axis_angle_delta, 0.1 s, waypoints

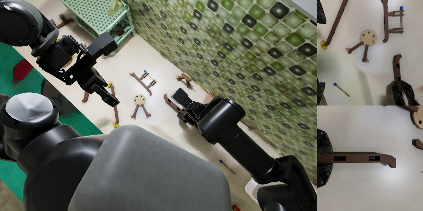R 307 18 31, 0 26 -97, 100 0 0, 16. L 147 251 241, 6 -34 -94, -17 -93 33, 92. Camera 160 37 851, 11 10 -99, 67 -74 0

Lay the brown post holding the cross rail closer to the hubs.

right position: 0.0 0.0 -1.0; rotation: -0.84 0.02 -0.54 0.2; gripper: 0.0
left position: 0.0 0.0 0.0; rotation: 0.84 -0.26 0.48 0.1
